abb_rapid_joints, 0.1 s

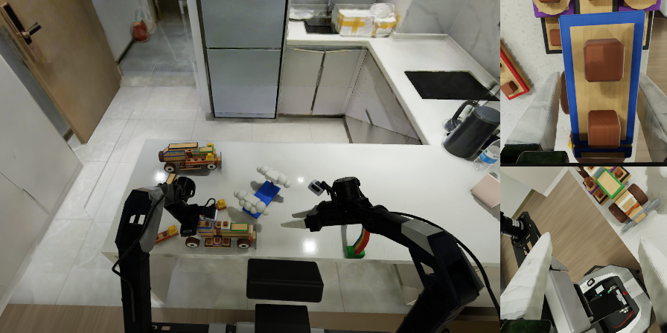R joints 23 102 -65 10 46 0, 312 -64 243, 14 85 -50, 70 -45 -56, 70. L joints -8 121 -77 40 -15 82, 351 245 84, 2 -29 -96, -100 -2 -2, 55. Camera -76 50 957, 64 2 -77, 4 -100 1
T_ROB_R: MoveAbsJ [22.7,102.0,-64.9,9.6,45.8,-0.1], vmax, fine, tool0;
T_ROB_R: g_MoveTo 69.9;
T_ROB_L: MoveAbsJ [-7.6,120.7,-77.0,39.6,-15.2,81.6], vmax, fine, tool0;
T_ROB_L: g_MoveTo 54.6;

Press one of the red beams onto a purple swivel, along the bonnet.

T_ROB_R: g_MoveTo 70.8;
T_ROB_L: MoveAbsJ [-7.1,120.3,-79.0,42.9,-15.2,82.2], vmax, fine, tool0;
T_ROB_L: g_MoveTo 54.1;
